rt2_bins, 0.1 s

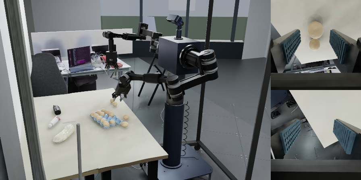R 378 -497 204, 0 -1 -100, 87 -50 0, 56. L 420 -192 76, 13 -61 -78, 99 2 15, 50. Camera 941 1678 867, -32 -88 -34, -94 34 0

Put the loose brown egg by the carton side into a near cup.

0 128 128 128 128 128 128 79 127 145 128 147 114 109 100
